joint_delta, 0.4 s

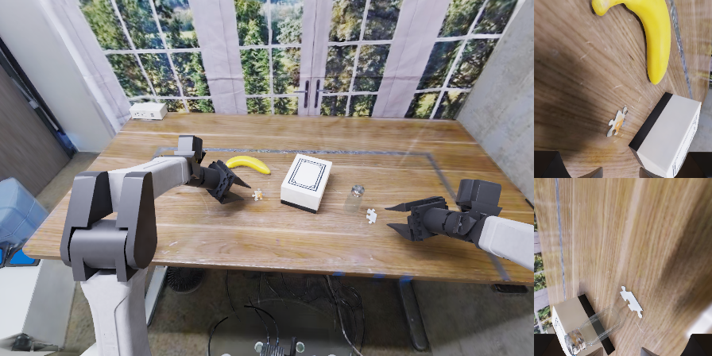R joints -17 97 55 -7 -25 66, 412 -260 78, 69 24 -68, -66 -18 -73, 40. L joints 2 125 91 -23 36 -52, 493 135 64, 46 -58 -67, 47 -49 74, 40. Camera 8 43 617, 70 3 -71, 5 -100 0

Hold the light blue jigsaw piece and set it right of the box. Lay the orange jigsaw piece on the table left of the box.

R497490518488490491499 L501485519482503506501
